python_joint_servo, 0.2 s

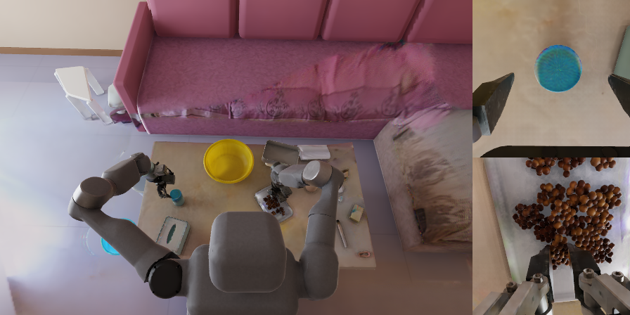R joints 27 74 -124 67 -51 32 -1, 495 -193 28, 0 0 -100, -52 86 0, 18. L joints 138 39 -64 -76 -43 -9 47, 466 358 172, 0 -32 -95, -100 3 0, 87. Camera -83 28 1523, 49 0 -87, 2 -100 1
right.servo_j([0.477, 1.295, -2.170, 1.171, -0.888, 0.556, -0.012])
right.gripper.move(0.018)
left.servo_j([2.401, 0.679, -1.109, -1.321, -0.758, -0.150, 0.819])
left.gripper.move(0.087)

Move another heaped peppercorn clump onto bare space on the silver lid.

right.servo_j([0.517, 1.282, -2.169, 1.212, -0.878, 0.565, -0.026])
right.gripper.move(0.000)
left.gripper.move(0.088)
